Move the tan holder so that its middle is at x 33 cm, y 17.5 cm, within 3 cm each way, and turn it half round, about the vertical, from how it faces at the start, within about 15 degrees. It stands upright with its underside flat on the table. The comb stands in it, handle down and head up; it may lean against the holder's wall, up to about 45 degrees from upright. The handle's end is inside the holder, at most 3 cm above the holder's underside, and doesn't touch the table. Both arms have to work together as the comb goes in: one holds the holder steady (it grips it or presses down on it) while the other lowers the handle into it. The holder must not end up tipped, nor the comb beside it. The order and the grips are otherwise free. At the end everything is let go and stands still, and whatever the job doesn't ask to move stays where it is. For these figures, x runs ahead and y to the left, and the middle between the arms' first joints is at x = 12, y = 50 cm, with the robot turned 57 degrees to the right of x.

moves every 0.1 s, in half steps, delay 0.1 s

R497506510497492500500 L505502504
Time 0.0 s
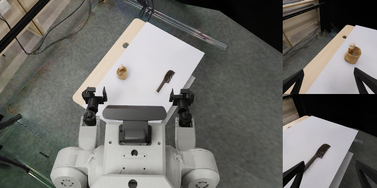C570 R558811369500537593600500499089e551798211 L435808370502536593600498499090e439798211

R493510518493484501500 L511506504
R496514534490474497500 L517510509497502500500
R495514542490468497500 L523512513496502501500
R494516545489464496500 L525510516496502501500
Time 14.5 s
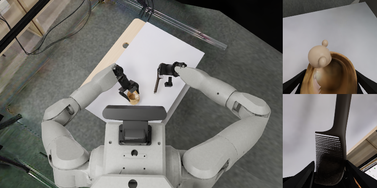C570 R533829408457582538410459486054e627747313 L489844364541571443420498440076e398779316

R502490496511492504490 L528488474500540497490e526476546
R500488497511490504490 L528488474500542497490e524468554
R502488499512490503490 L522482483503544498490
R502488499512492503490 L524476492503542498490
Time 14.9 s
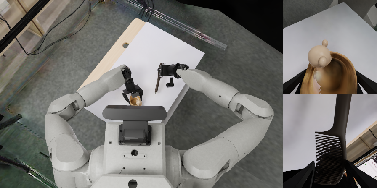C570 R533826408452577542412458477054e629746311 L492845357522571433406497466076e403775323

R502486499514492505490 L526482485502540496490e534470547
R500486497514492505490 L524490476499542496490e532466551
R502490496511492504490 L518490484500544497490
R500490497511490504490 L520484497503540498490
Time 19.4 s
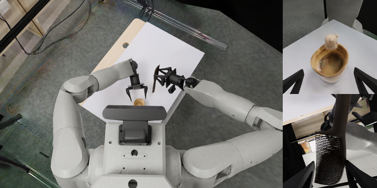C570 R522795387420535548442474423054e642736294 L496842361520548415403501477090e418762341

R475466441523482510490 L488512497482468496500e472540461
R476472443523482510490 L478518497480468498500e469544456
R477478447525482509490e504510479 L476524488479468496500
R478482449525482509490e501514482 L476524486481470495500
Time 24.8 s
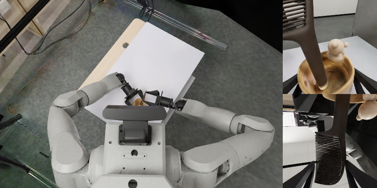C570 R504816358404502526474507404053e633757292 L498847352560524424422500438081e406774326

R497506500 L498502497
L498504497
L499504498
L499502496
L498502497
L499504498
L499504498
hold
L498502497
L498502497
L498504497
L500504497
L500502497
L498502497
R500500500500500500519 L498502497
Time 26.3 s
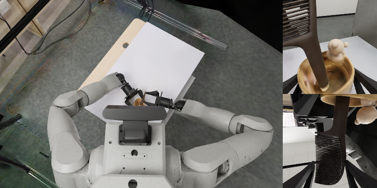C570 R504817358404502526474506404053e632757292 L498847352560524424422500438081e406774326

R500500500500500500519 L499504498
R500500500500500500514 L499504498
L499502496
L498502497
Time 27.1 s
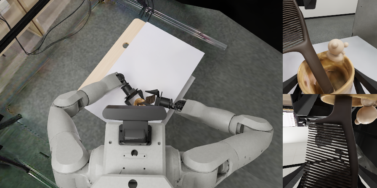C570 R504817358404502526474507404075e633756291 L498847352560524424422500438081e406774326

R553496487499500498515 L500502500500500500514
R572490482497502500511 L504504502500500500510
R562490485497502500506 L504502502500502500509
R544486489 L506494505
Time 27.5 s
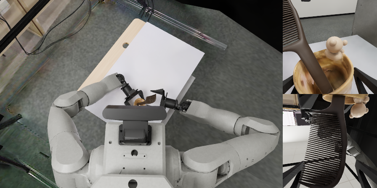C570 R515815356404502526474507404089e637752287 L498850350560524423421499439090e407775326

R529474488 L505488514
R524454489 L498484527
R529444495 L493482541
R527434499 L482474555
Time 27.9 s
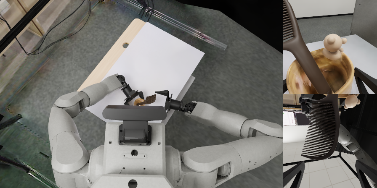C570 R519808352403502525475505403089e642746283 L497850351558524422420499440090e408775326

R522426503 L472466565
R514442502 L478466557
R510470503 L482458549
R506494501 L485452539
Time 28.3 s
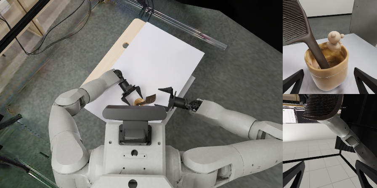C570 R522797353404502526474506404089e646740280 L493846359559524423420500439090e408773328

L484452538
L487456535
L495466526e488474517
L499468518e488476517
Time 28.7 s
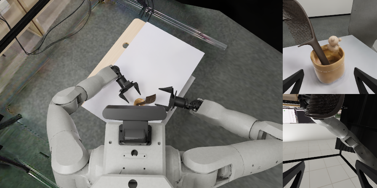C570 R522797353404502526474506404089e646739280 L490841363559524423421499439090e405770330

L499466518
L500462523
L500466523
L500468520
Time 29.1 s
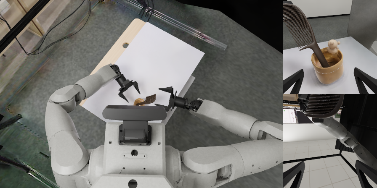C570 R522797353404502526474506404089e646739280 L489838363558524423420499440090e404768331

L501468517
L501468517
L502474519
L503478518
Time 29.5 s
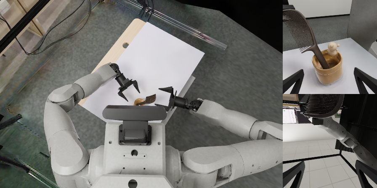C570 R522797353404502526474506404089e646739280 L489836364558524423420499440090e402767331

L504482515
L504482515
L504482515
L504482515
L501486512
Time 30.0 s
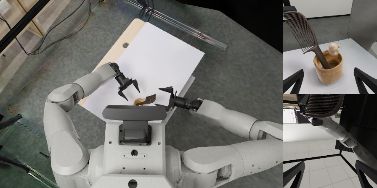C570 R522797353404502526474506404089e646739280 L489834365559524423421500439090e402766331

L501492504
L500498500
hold
hold
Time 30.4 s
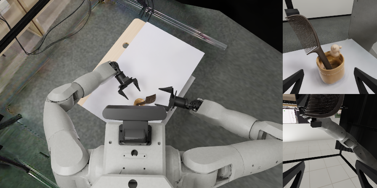C570 R522797353404502526474506404089e646739280 L489833366559524423421500439090e402766332

hold
hold
hold
hold
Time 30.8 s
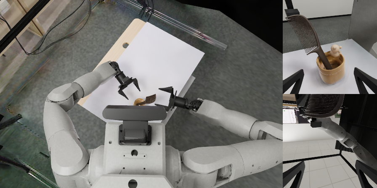C570 R522797353404502526474506404089e646739280 L489833366559524423421500439090e402766332

hold
hold
hold
hold
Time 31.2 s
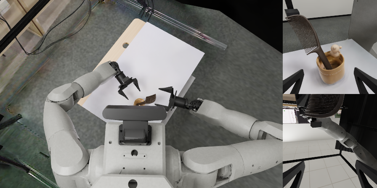C570 R522797353404502526474506404089e646739280 L489833366559524423421500439090e402766332

hold
hold
hold
hold
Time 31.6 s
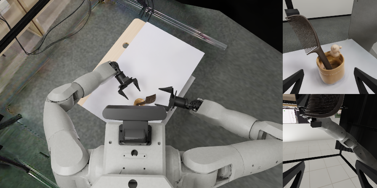C570 R522797353404502526474506404089e646739280 L489833366559524423421500439090e402766332

done
